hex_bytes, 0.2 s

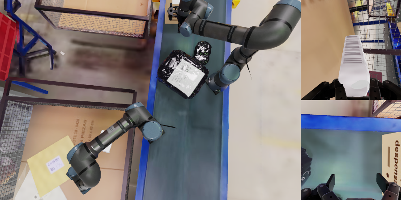R 207 1130 725, 0 100 0, 6 0 100, 88. L -433 1547 -146, 62 37 69, 25 -93 28, 43. Camera 1662, 0 99 17, 100 0 0

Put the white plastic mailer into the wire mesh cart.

80080080080080080000080080C7FC800800800F56
